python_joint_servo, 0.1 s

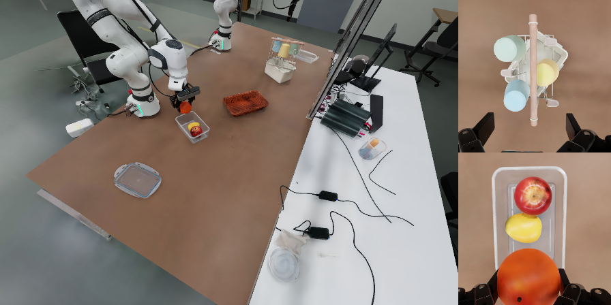R joints 1 -34 1 -173 0 140 27, 294 -528 149, 1 0 -100, -41 -91 0, 69. L joints -17 6 -1 -90 1 97 -24, 572 373 417, 0 0 -100, 12 -99 0, 88. Camera 852 -1168 868, -22 55 -81, 89 45 7
right.servo_j([0.024, -0.587, 0.013, -3.024, -0.004, 2.450, 0.469])
right.gripper.move(0.069)
left.servo_j([-0.305, 0.104, -0.012, -1.569, 0.016, 1.694, -0.417])
left.gripper.move(0.088)

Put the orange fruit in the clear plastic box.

right.servo_j([0.023, -0.422, 0.020, -3.040, -0.005, 2.624, 0.484])
right.gripper.move(0.029)
